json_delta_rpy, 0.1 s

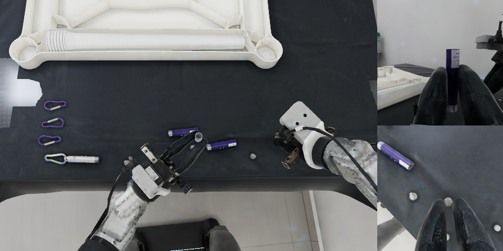R 281 -222 62, 44 37 -82, 65 -76 1, 7. L 276 -49 133, 54 -76 36, -82 -58 1, 11. Camera 149 -8 719, 26 -5 -96, -11 -99 3

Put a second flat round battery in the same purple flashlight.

{"right": {"position": {"x": 0.0, "y": 4.4, "z": 3.9}, "rotation": {"roll": 0.0, "pitch": -0.3, "yaw": 0.8}, "grip": 0.04}, "left": {"grip": 0.00}}
